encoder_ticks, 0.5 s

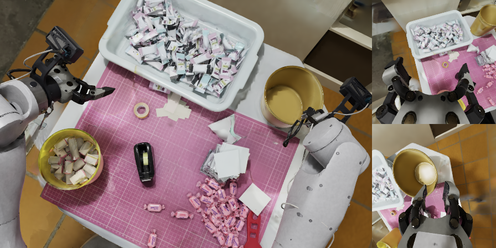R joints -42 -96 87 -62 -87 24 69, 623 -174 155, 50 2 -86, -28 -94 -19, 41. L joints 84 -84 -117 -118 61 -35 -69, 455 341 262, 79 -22 -57, -29 -96 -2, 121. Camera 288 20 1014, 20 10 -98, 46 -89 0
1569,957,3041,1342,1060,2317,2834,41,3000,1089,722,703,2741,1655,1262,121

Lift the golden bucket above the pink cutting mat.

1602,955,3053,1438,1081,2305,2764,40,3000,1089,722,703,2741,1655,1262,121
